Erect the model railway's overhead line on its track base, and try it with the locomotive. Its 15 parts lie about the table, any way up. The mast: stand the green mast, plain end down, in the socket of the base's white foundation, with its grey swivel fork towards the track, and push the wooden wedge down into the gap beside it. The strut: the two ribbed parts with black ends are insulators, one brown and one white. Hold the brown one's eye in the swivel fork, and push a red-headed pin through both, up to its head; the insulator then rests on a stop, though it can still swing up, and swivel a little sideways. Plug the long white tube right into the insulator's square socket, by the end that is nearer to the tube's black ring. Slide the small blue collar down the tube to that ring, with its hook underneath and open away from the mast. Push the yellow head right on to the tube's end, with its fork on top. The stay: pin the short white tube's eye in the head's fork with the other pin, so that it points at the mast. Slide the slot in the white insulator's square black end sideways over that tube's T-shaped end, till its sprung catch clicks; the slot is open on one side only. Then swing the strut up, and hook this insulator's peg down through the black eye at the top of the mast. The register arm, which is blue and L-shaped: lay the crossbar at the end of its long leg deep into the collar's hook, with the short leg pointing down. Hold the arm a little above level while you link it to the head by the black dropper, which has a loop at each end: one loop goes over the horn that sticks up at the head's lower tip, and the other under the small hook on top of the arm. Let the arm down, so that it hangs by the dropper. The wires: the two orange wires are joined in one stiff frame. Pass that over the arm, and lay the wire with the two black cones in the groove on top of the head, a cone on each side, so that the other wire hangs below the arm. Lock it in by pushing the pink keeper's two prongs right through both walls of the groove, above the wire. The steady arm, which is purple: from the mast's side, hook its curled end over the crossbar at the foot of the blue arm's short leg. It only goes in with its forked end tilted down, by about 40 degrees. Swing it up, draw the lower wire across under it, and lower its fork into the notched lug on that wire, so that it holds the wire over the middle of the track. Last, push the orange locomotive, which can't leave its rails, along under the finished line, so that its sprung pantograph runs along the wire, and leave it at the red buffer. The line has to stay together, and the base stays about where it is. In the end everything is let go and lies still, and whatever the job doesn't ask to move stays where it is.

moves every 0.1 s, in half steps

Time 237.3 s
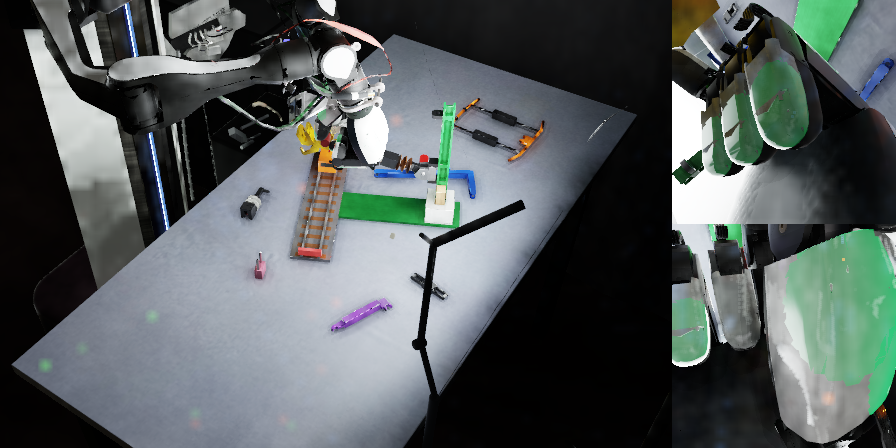C545 R495714521464557574432430522012 L500712528513489401547588496012

hold
hold
R500500500500500500525
R500500502500500500525
R500500502500500500517
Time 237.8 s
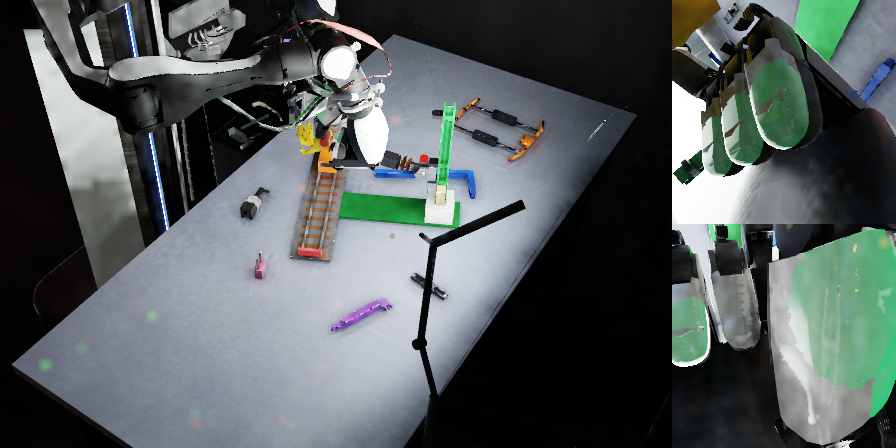C545 R495715522465557574433430522021 L500712528513488401547588496012

R500500500498500500511
R500498500498500500507
R500498500500500500506
R500498500500500500505
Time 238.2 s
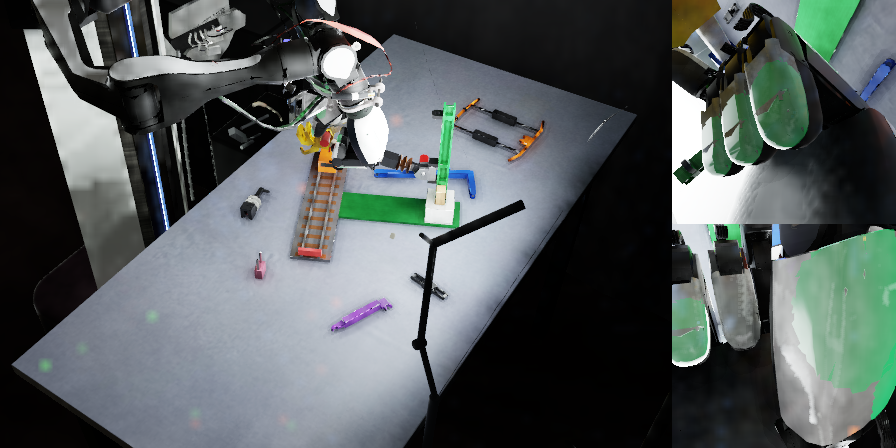C545 R495715522465557574433430522026 L500712528513488401547588496012

R500500500500500500505
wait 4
R505490489500500498512
R512482481500500498512
R515474470500500500510
R520470464500502500507
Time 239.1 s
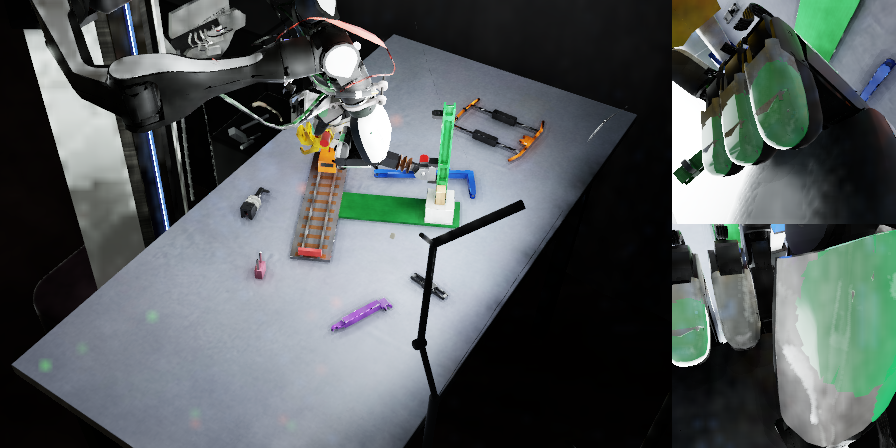C545 R496712518463558573432430522033 L500712528513488401547588496012

R508478447495510492505
R497486432488516485505
R490494447491512489500
R472510461490512485500
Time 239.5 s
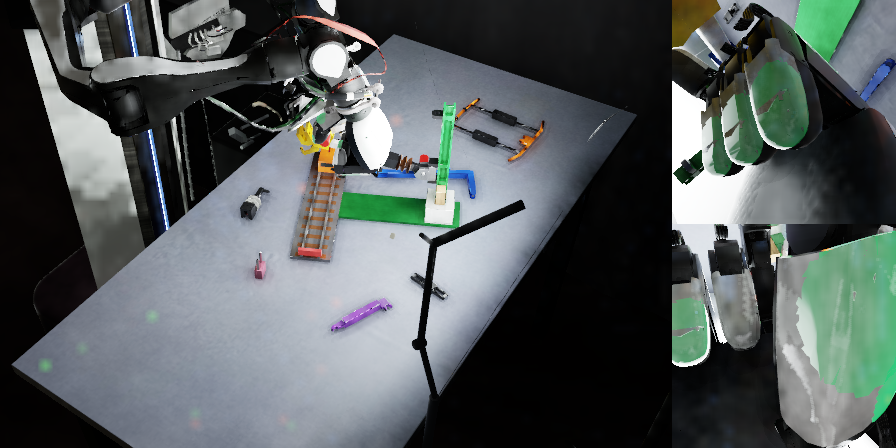C545 R497709508475565571429437532034 L500712528513488401547588496012

R457524470486514477500
R438532483481506472500
R428538488479500470500
R426544506479494472500
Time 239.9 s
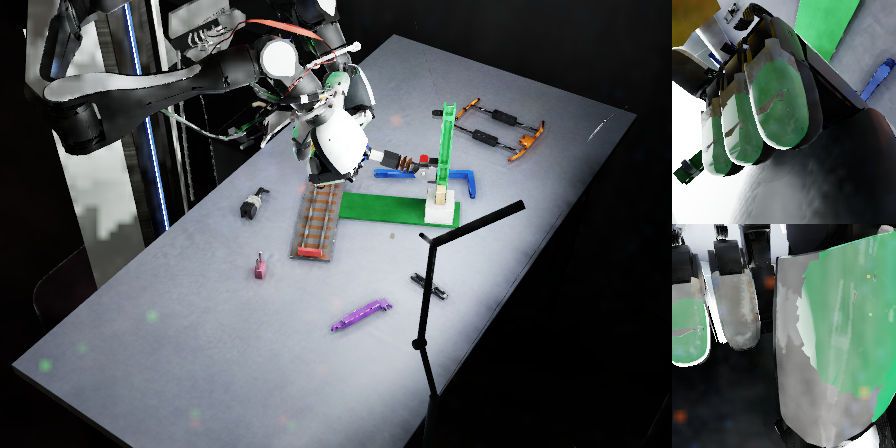C545 R489715505493578563421458544034 L500712528513488401547588496012

R426546520477488474500
R426550526478486478500
R429552530480486480500
R442542522487490487500
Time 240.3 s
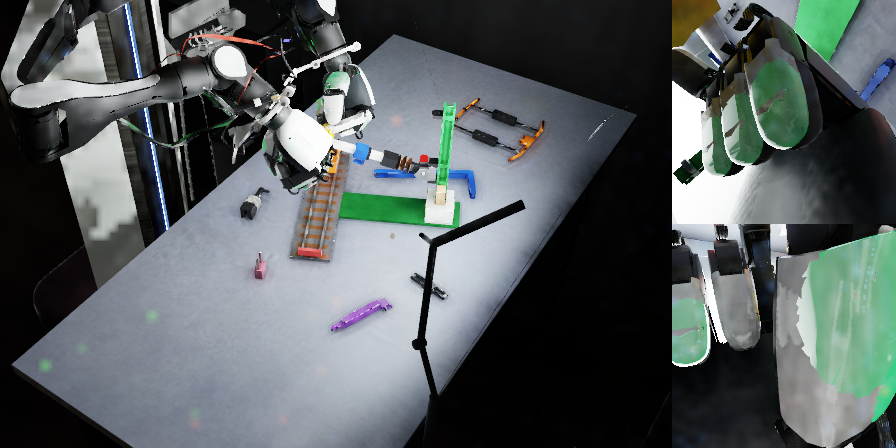C545 R478725508503587550413478544034 L500712528513488401547588496012

R443544516489492491500
R447550510487494487500
R454540507489494491500
R445546514493494495500
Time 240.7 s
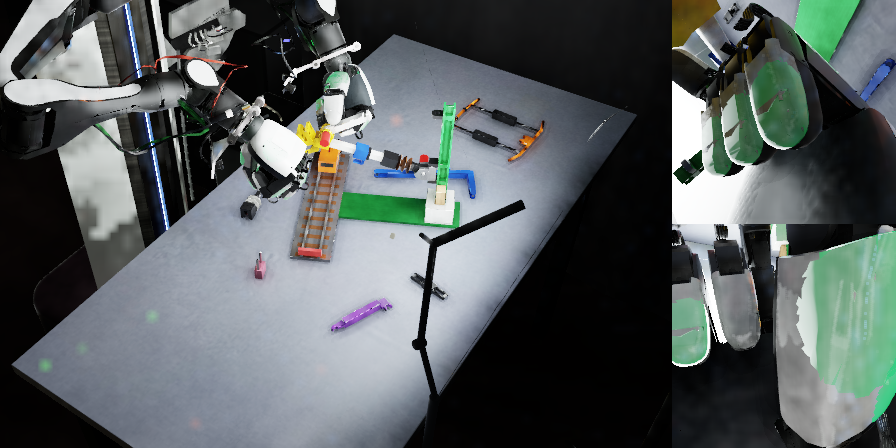C545 R470733510510589544410489542034 L500712528513488401547588496012

R451548511495494488500
R459536508495494494500
R451540515500494498500
R462532518501492490500
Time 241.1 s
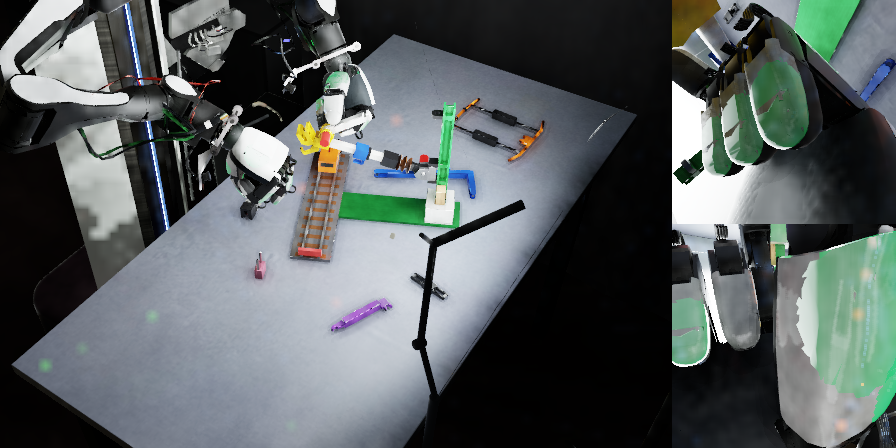C545 R464739513516589543408498538034 L500712528513488401547588496012

R458536517501492494500
R465534516
R479530514500496498500
R488526517502496498500
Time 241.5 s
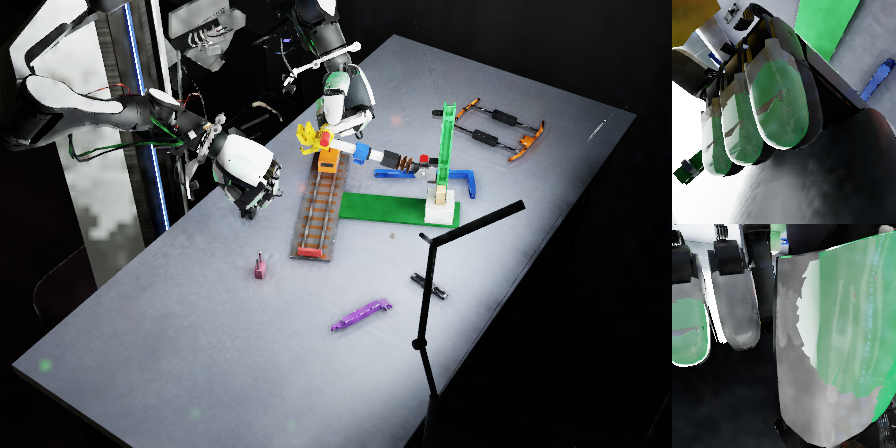C545 R458745516517588544406500535034 L500712528513488401547588496012

R488526515504496500500
R491522509
R494516505
R496514504500498500500
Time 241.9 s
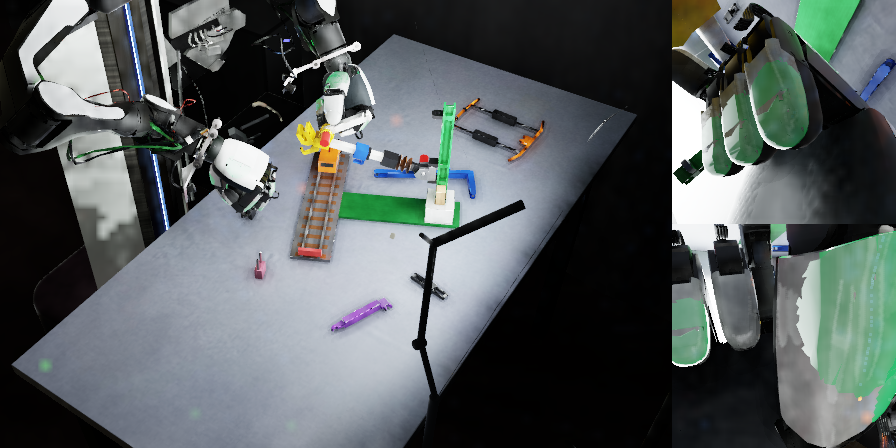C545 R457748518516587546406500534034 L500712528513488401547588496012

R497514506502498498500
R494516505
R494514503
R498508500
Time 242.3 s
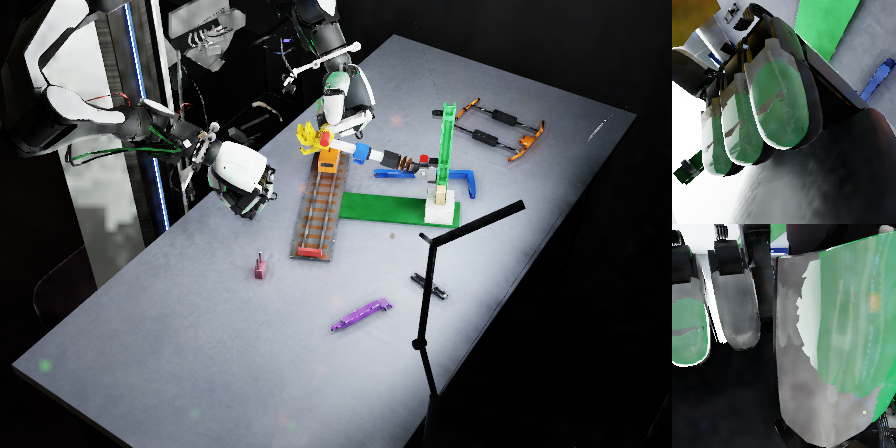C545 R456750520516587547406500533034 L500712528513488401547588496012

hold
hold
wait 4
R502510504
R503520506
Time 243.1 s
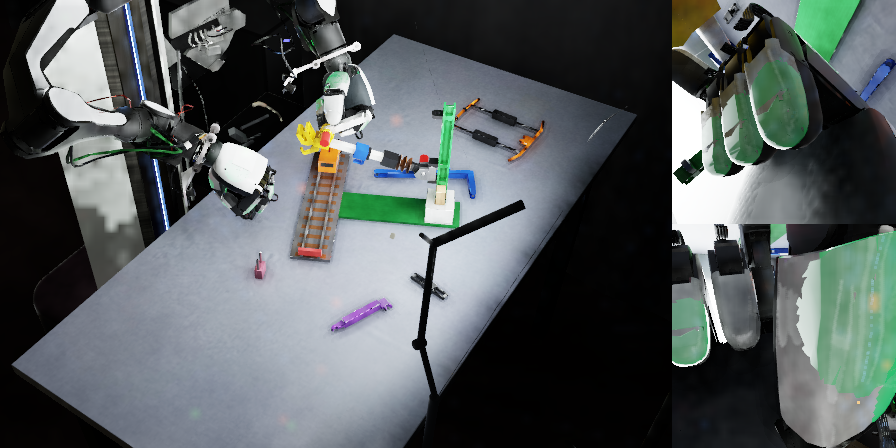C545 R456752520517587547406501533034 L500712528513488401547588496012

R501524506
R501520506502498500500
R501516506
R500514502
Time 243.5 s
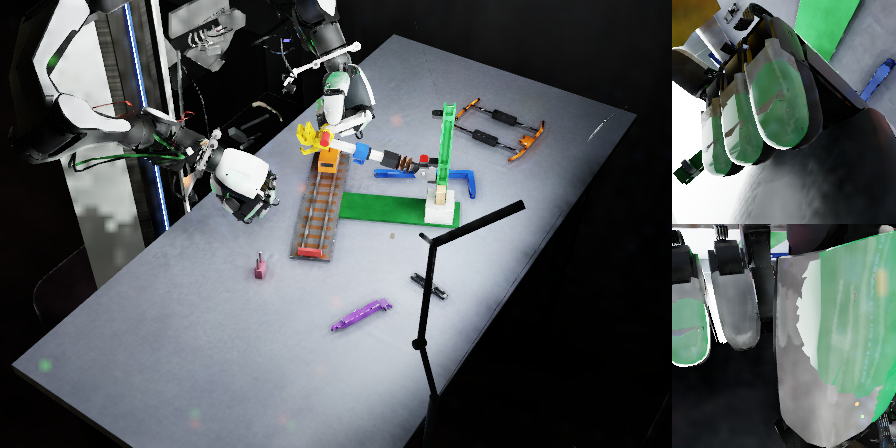C545 R456755520517586547405501533034 L500712528513488401547588496012

R500514504
R502514504
R502512504
R500506504
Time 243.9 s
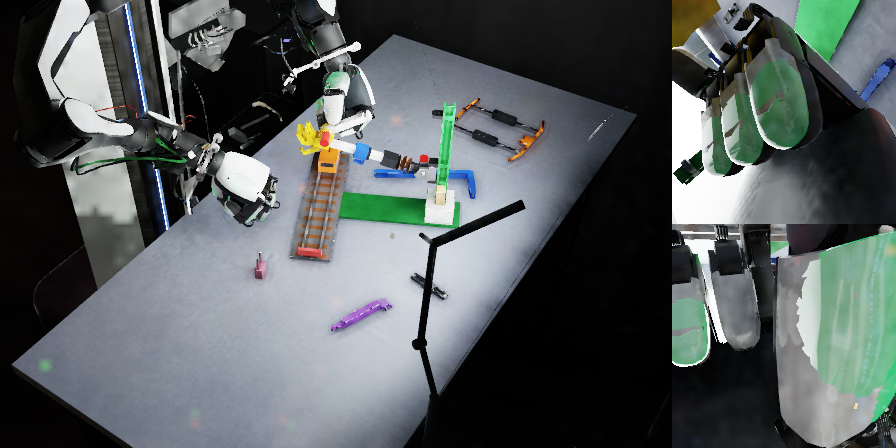C545 R456757521517586548405500532034 L500712528513488401547588496012

hold
hold
hold
R500500500498500500473
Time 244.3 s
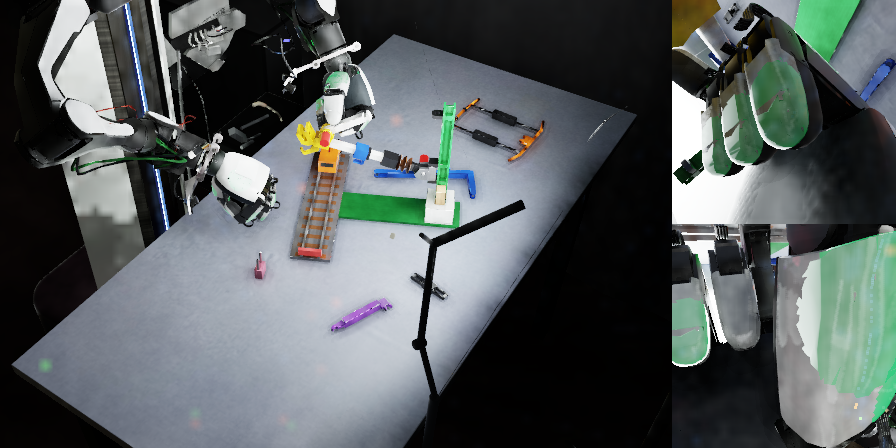C545 R456758521517586547405501532033 L500712528513488401547588496012

R500502500498500500473
R500502502500500500482
R500502500500500500493
R500502498500500500493
R500502498500500500493
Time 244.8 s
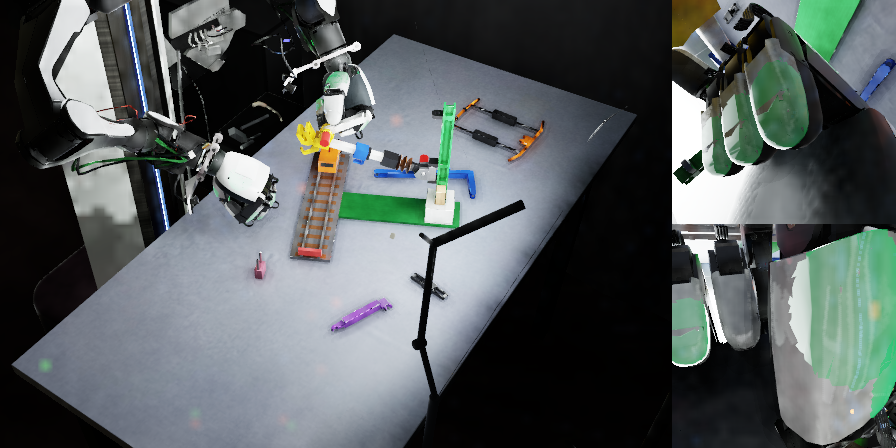C545 R457758521517586547405501532022 L500712528513488401547588496012

hold
hold
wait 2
R500476498
R500452496
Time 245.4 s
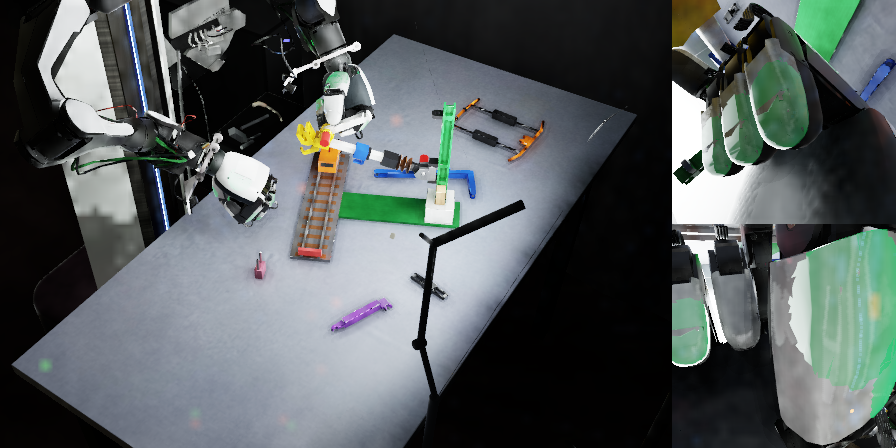C545 R456757521516587547405500533022 L500712528513488401547588496012

R505422487503506506490
R514402480507510507490
R522410476515518508490
R523430473519522512490
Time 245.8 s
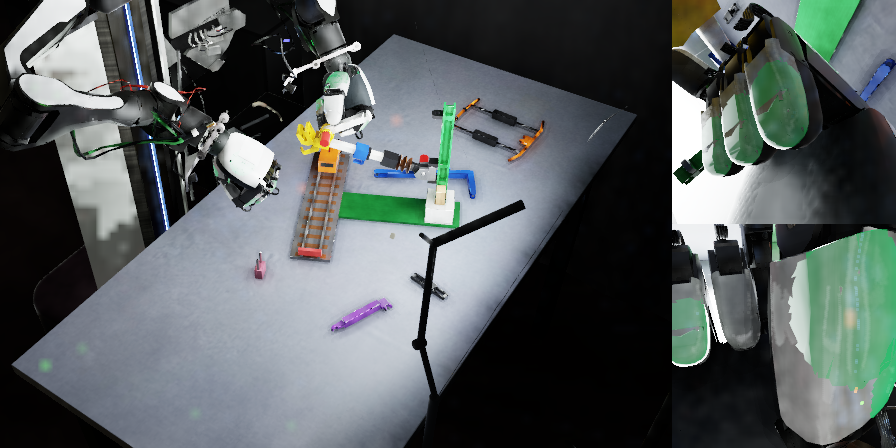C545 R457743518512585552409488541022 L500712528513488401547588496012

R524448475524522514490
R528454479527522511490
R533460472527522511490
R537464466529522511490
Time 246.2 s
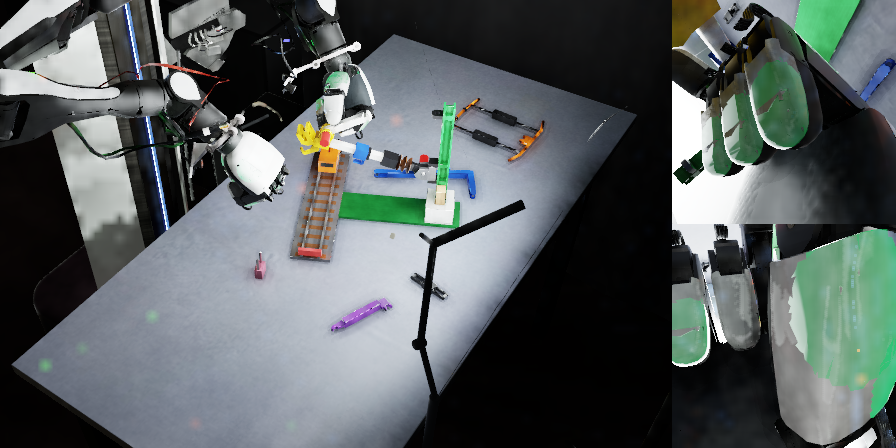C545 R460735515510575566418468548022 L500712528513488401547588496012

R544468461529522507490
R549470454529524505490
R553470452531524505490
R555468454532522503490
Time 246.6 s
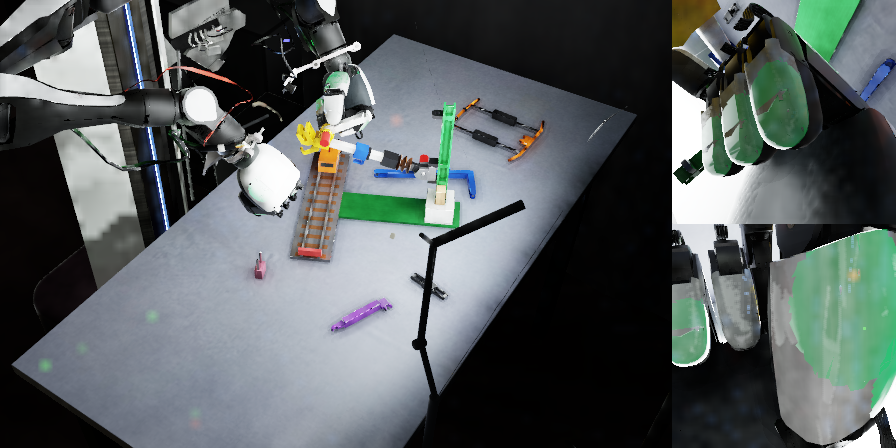C545 R468730509515559579428452550022 L500712528513488401547588496012

R559468453532522501490
R562468455532524499490
R564468461532524499490
R563468469532522499490
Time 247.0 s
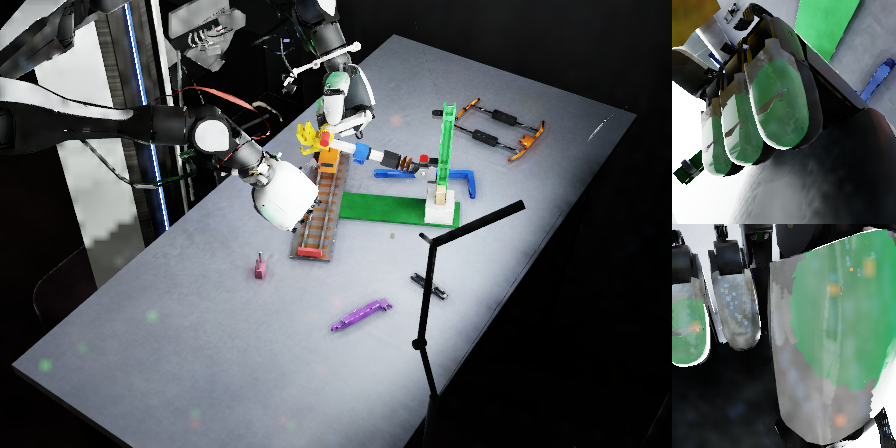C545 R478724503527540588436439547022 L500712528513488401547588496012

R562468479532520499490
R563468487534518498490
R562468497534516500490
R563468503534516502490
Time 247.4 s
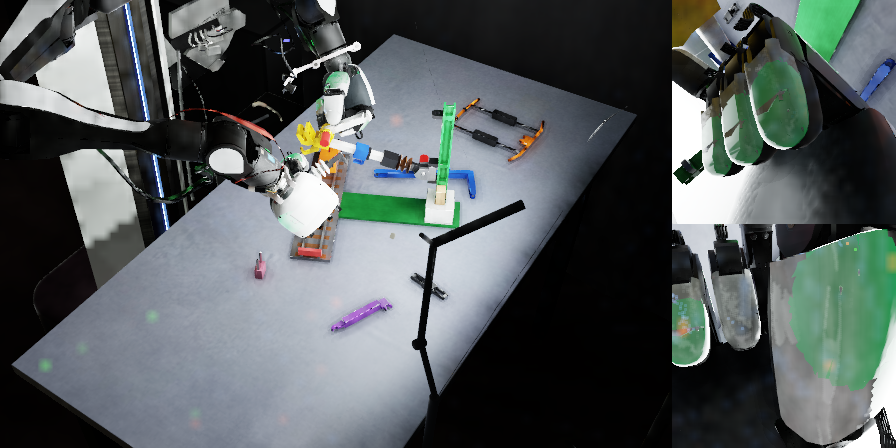C545 R489718502538518591442428538022 L500712528513488401547588496012

R560470512535514504490
R556472518535512504490
R557472524535512504490
R556472530535510506490
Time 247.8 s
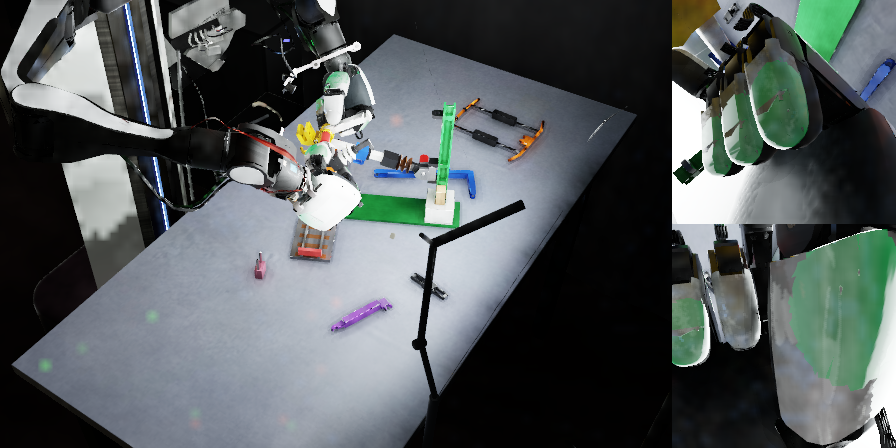C545 R500711505546496589448418524022 L500712528513488401547588496012

R554472534535508506490
R548476535533506505490
R535484528523504504490
R525490527514502502490
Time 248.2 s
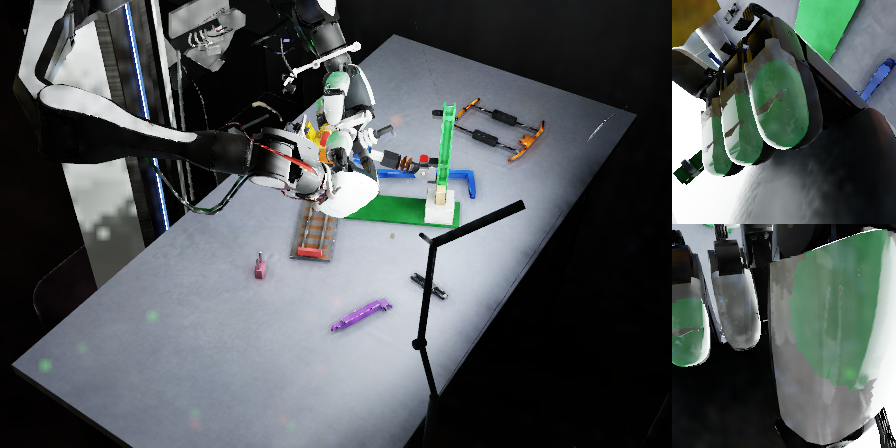C545 R508707510551481584451413510022 L500712528513488401547588496012

R519490528510500503490
R515490529508500501490
R513492527508500501490
R509492523508500501490
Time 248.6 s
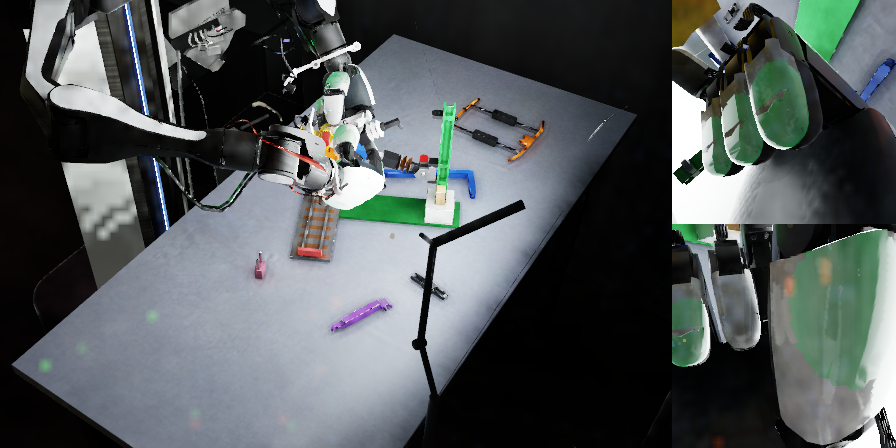C545 R510706515552477582453412505022 L500712528513488401547588496012

R508492519506500501490
R508494517504500500490
R508494517504500500490
R508494517506500499490
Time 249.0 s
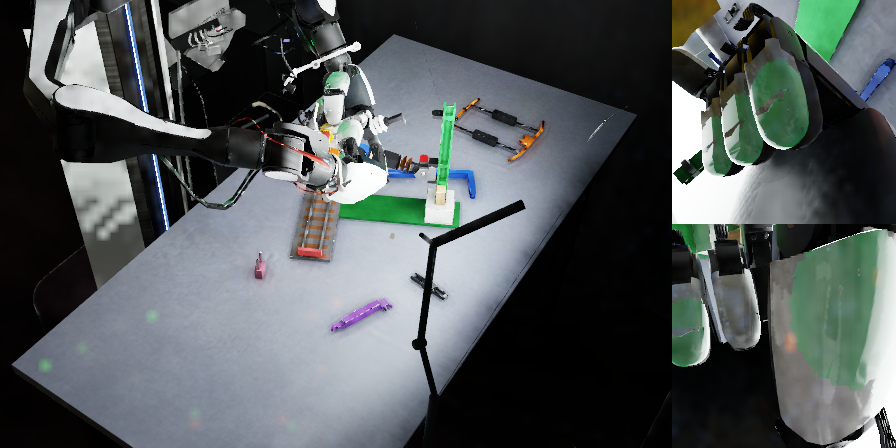C545 R512705517552475581453412503022 L500712528513488401547588496012

R505494513
R503496508
R500498504
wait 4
R501496508494502503490
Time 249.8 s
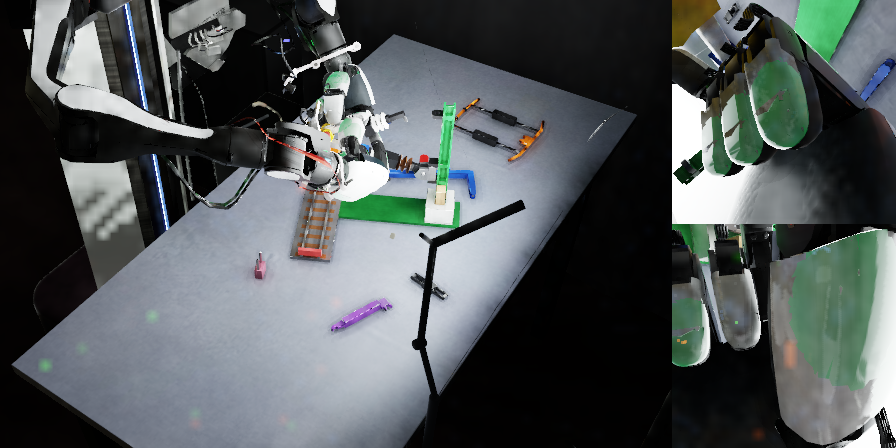C545 R512705518553475581454411503022 L500712528513488401547588496012

R501494512490504505490
R498492520494500503490
R496492523
R498498516
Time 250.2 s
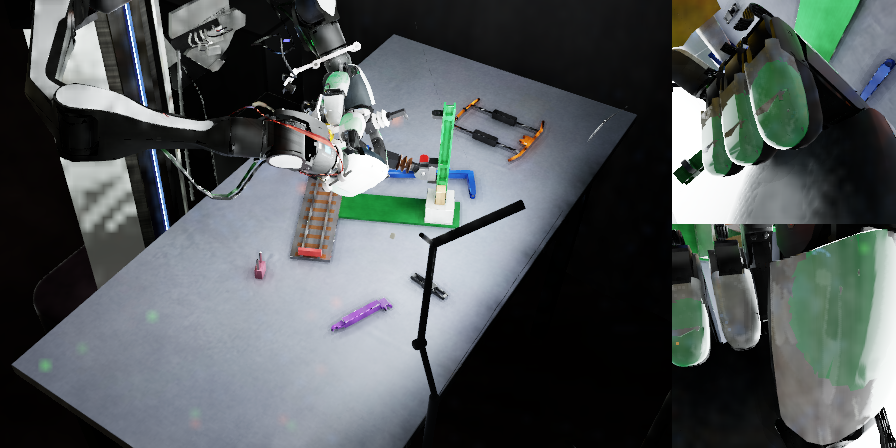C545 R513705520555478581456411506022 L500712528513488401547588496012

R499498510
R501498506
R500498504
R498498504
hold
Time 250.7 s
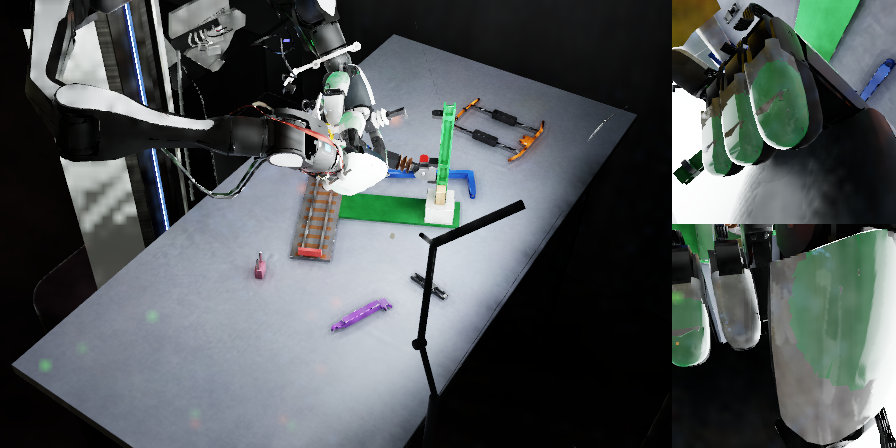C545 R512705521555479581456411506022 L500712528513488401547588496012

hold
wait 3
R502498498
R502498498498498500490
R502500504
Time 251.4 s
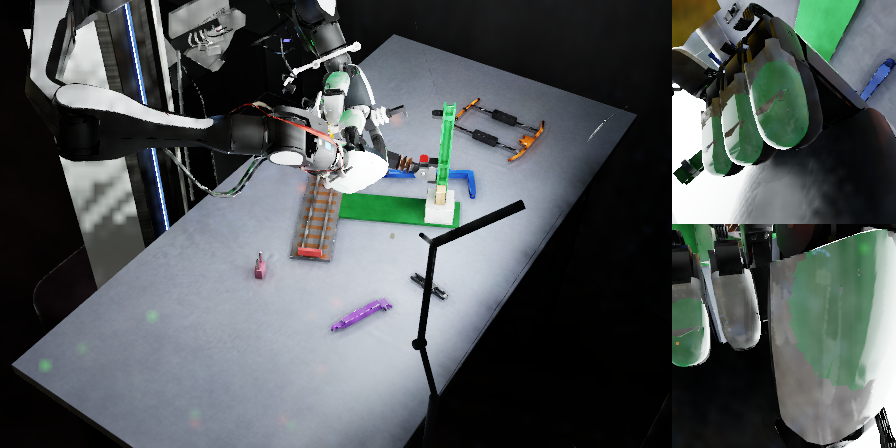C545 R512704522554479581455411506022 L500712528513488401547588496012

R503500510
R501502514
R501500514
R499500512
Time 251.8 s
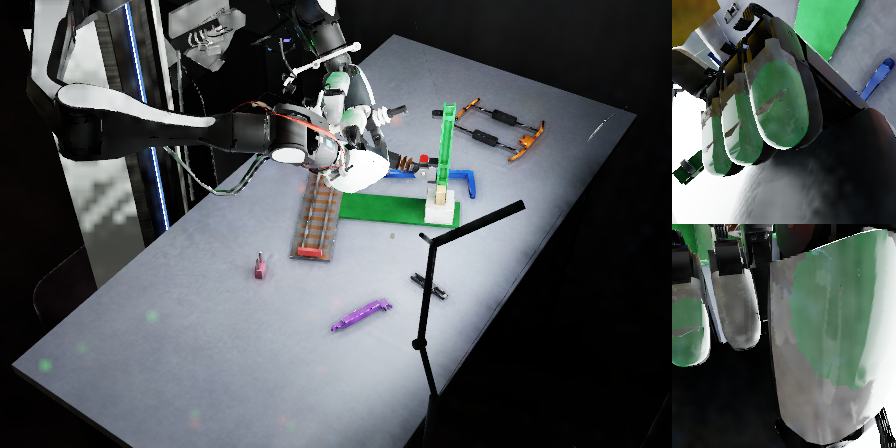C545 R513704522555480581456411508022 L500712528513488402547588496012

R499500510
R499500510
R499500510
R499500510
R497500510
R497500510
R499500508
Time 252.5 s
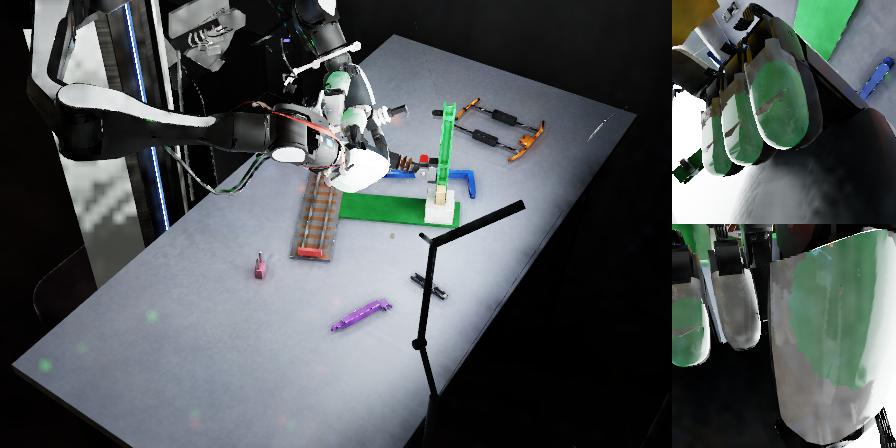C545 R513704523555480581455411508022 L501712528513489402547588496012

R499500506
R499500506
R499498506
R498498504
R498500504
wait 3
R497500494
R495502487500502498490
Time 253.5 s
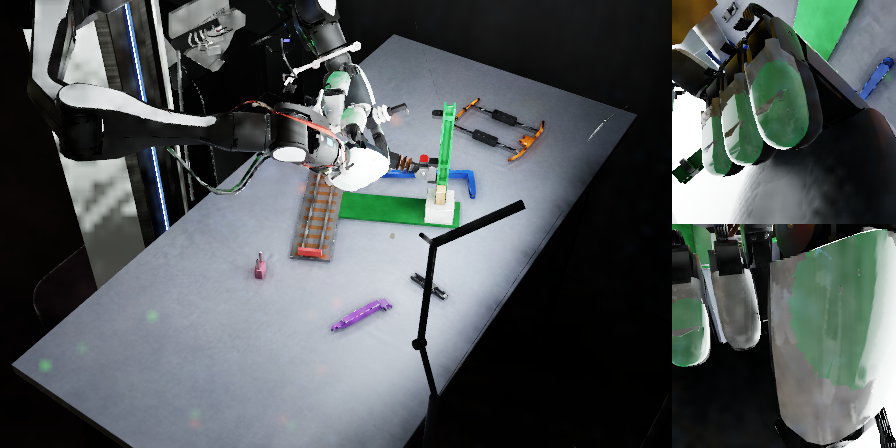C545 R513704523554479581455411507022 L500712528513489402547588496012

R497504486502502502490
R499506488502502504490
R503508490502500502490
R507508489500498500490
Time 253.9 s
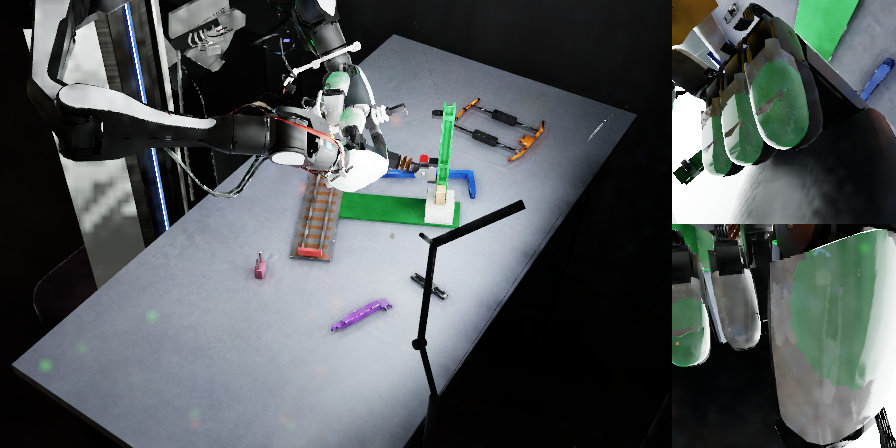C545 R513704523553477582455411504022 L500712528513488401547588496012

R509500489496500498490
R507496489494502497490
R503494490494504501490
R499490490496506504490
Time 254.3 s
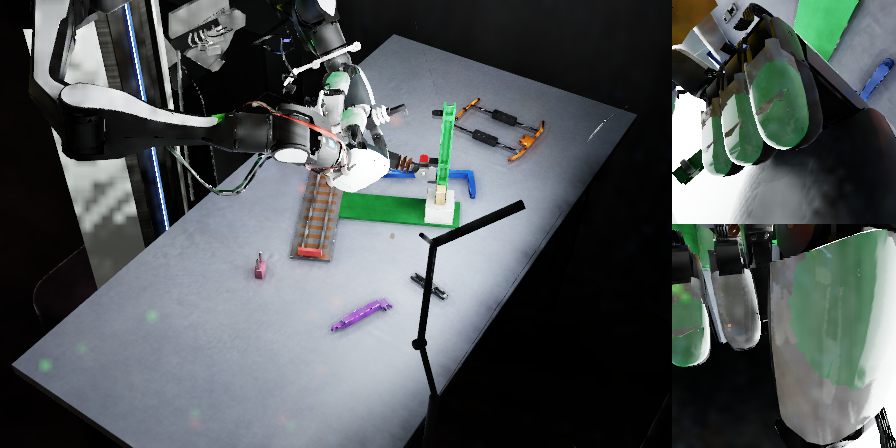C545 R513704523553480582456410507022 L500712528513488401547588496012

R497494490500506500490
R495500490501506494490
R499506490504506498490
R501510492504502502490
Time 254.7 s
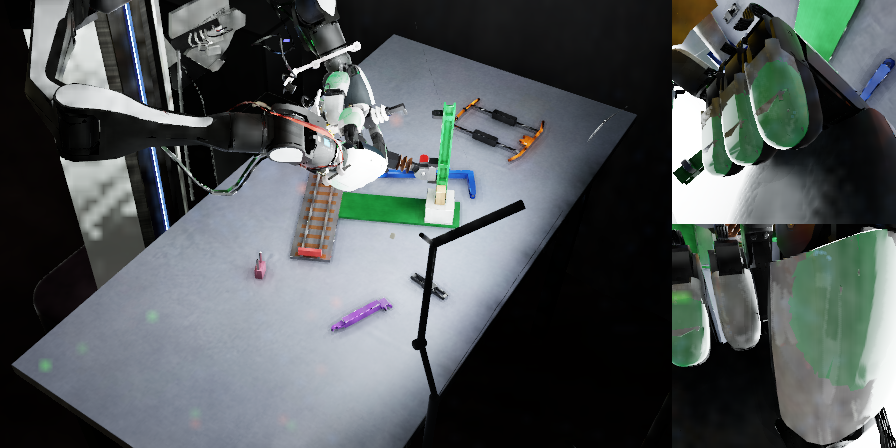C545 R512704523555478581455411506022 L500712528513488401547588496012

R507508491
R511506491500496502490
R511500491496498498490
R509496489494502497490
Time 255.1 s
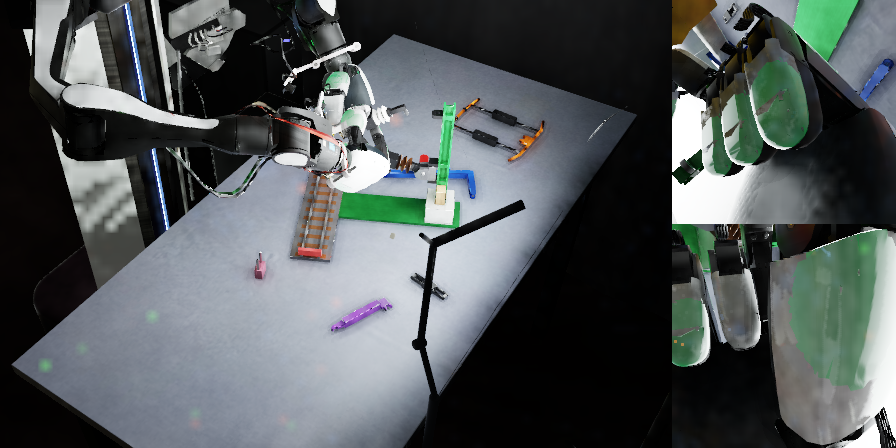C545 R513705523552479582456411505022 L500712528513489402547588496012

R503492490494504499490
R497490490496506504490
R499496494500504502490
R502504498
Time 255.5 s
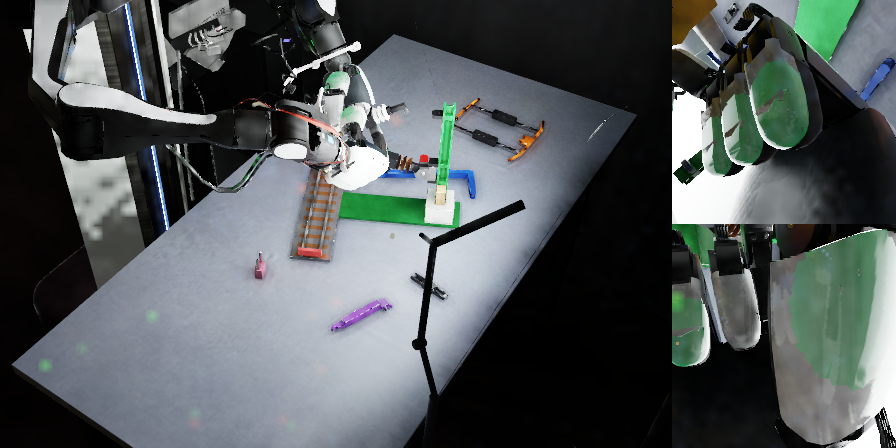C545 R513704523554480582457410507021 L500712528513488401547588496012

R504506496502502498490
R502504496
R504500496
R504500496
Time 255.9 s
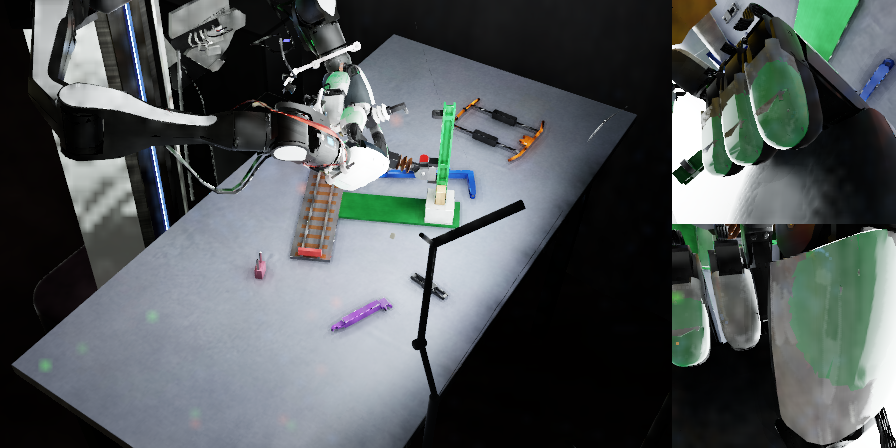C545 R513704523554480582456411507021 L500712528513488401547588496012

R504500496
R504500496
R502500496
R502500496
R502500496
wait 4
R501500492
R500498486
R500498482
R500500478
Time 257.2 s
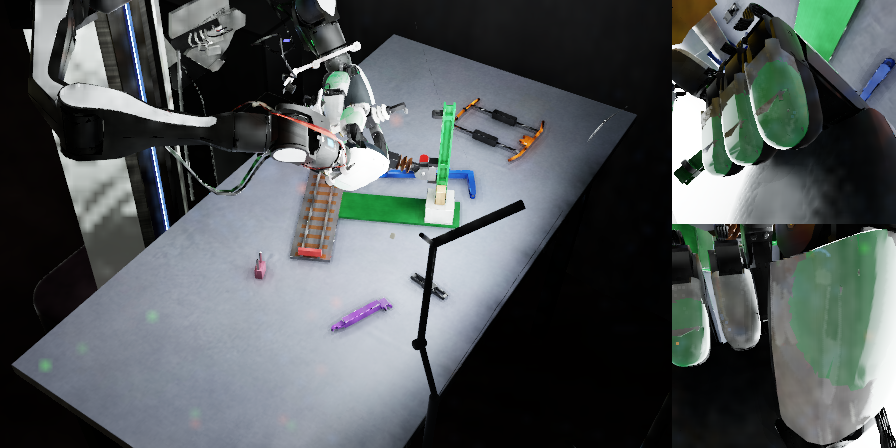C545 R513704523553479582456410505021 L500712528513488401547588496012

R501500474
R501502474
R502502480
R500502484
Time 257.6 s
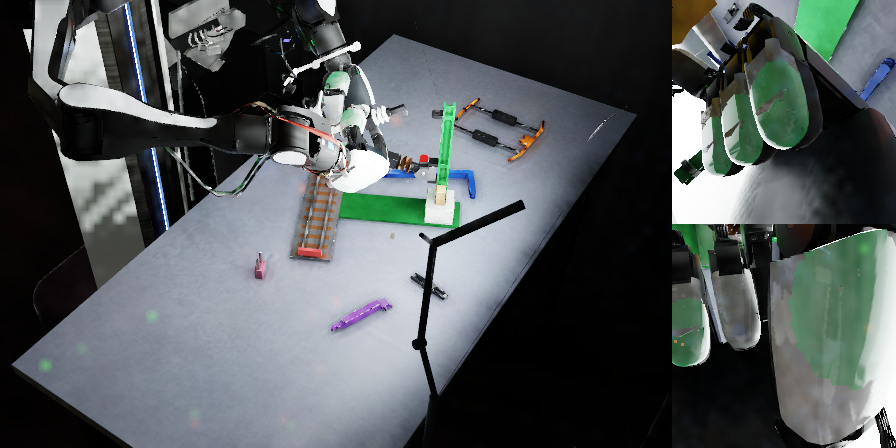C545 R513704522553479582456410505021 L500712528513488401547588496012

R500502486
R500502486
R500502486
R501502488
R501500492
hold
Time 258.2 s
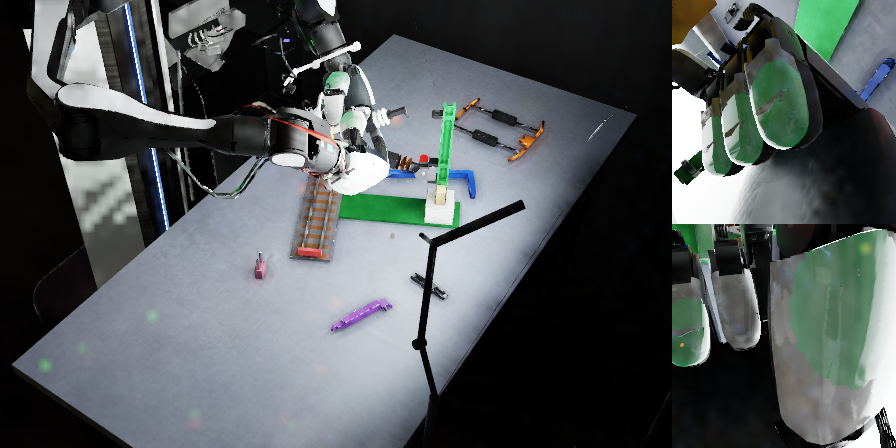C545 R513704520554479582456410506021 L500712528513488401547588496012

hold
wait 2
R501502506498496500490
R501504512496494500490
R502506516496492500490
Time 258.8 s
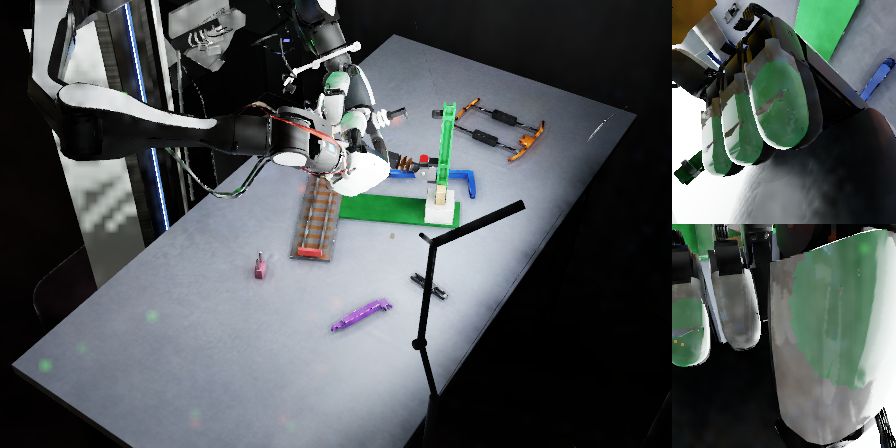C545 R513705520552481583456411507021 L500712528513488401547588496012

R500502518498492502490
R501500512
R503500508
R502500504
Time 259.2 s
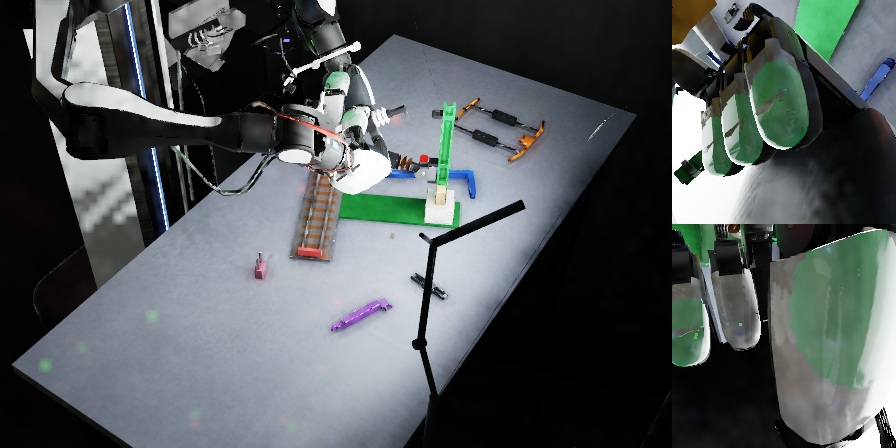C545 R513705522550482585457410507021 L500712528513488401547588496012

R500500504
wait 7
R500502502
R500502502500502500490
R501500508
R501498512
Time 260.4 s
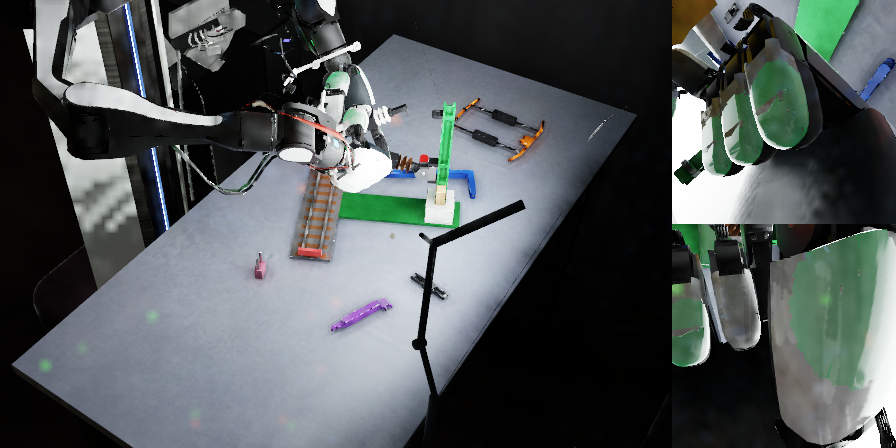C545 R513705523551482584457410507021 L500712528513488401547588496012

R499498510
R499500510
R501500514
R501498512
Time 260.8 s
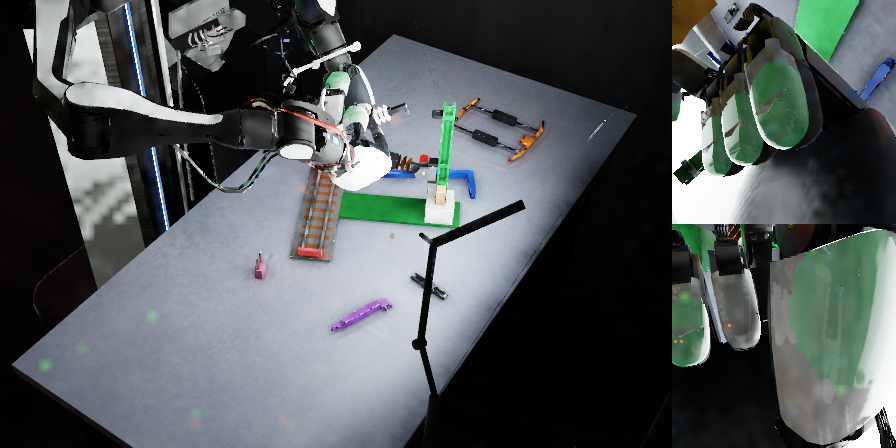C545 R513705524551483584457410507021 L500712528513488401547588496012

R501498508
R501498506
R501498506
R501498506
R501498506
R500498504
R500498504
R500498504
R500498504
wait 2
R501500506
R499500510
R499500512
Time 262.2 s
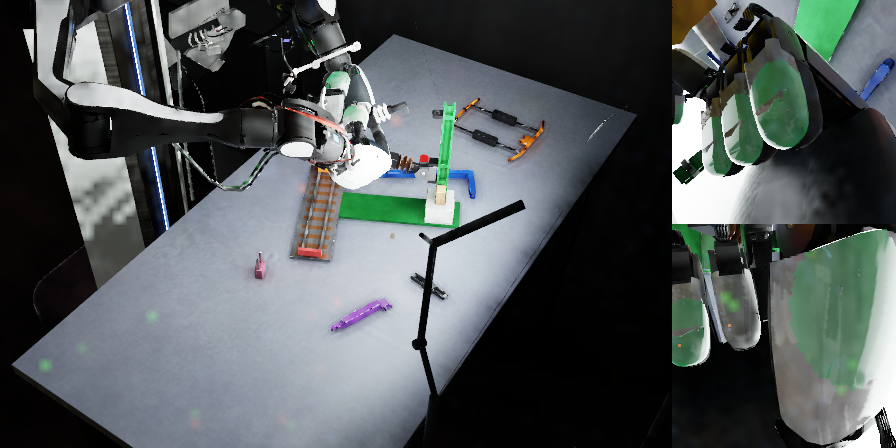C545 R513705526551483584457410507021 L500712528513488402547588496012

R500502514
R501502508
R501502508
R501502508
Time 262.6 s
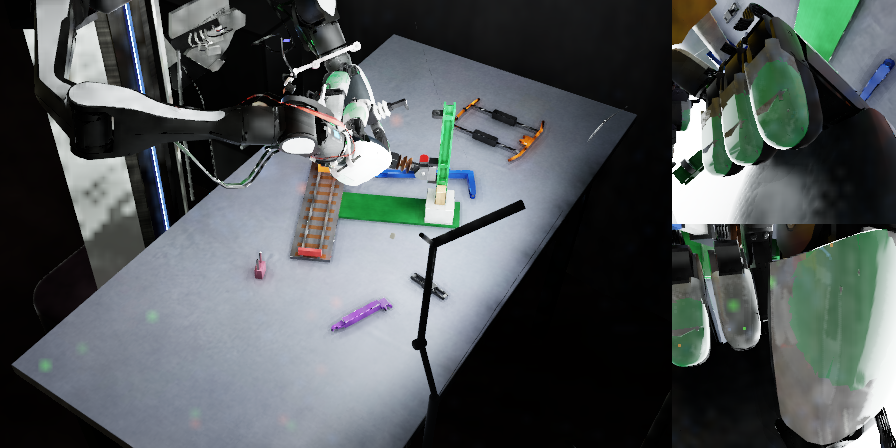C545 R513705528551483584457410507021 L500712528513488402547588496012

R501502510
R499500508
R499500508
R499500506
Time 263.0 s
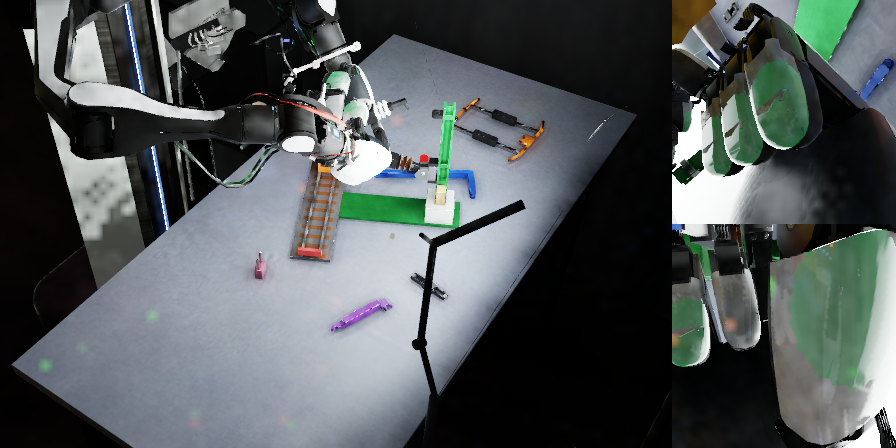C545 R513705528551483584457410508021 L500712528513488402547588496012

R498500504
R500502504
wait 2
R501502506
R501502510
R499500512
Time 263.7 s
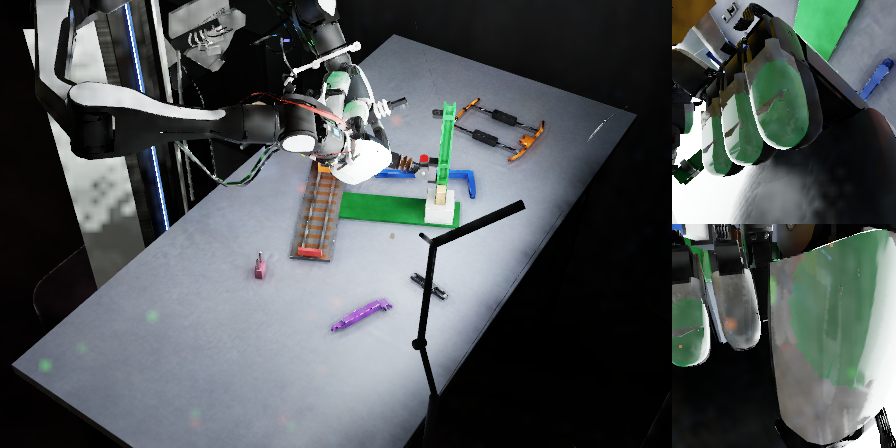C545 R513705529551483584457410508021 L500712528513488402547588496012

R500500514
R499500512
R499500512
R498498504
R500496498
